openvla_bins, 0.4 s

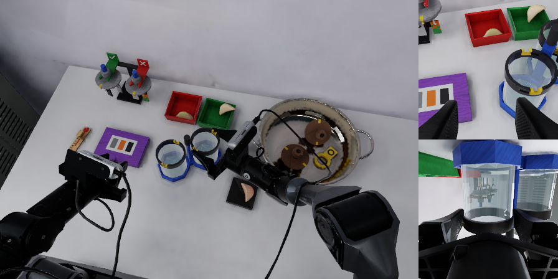R -7 8 799, -78 -45 43, -61 70 -38, 77. L -205 52 652, 34 -41 84, 91 37 -19, 39. Camera 796, 0 -48 -88

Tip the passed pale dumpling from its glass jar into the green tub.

128 128 128 128 128 128 93 128 128 128 128 128 128 102
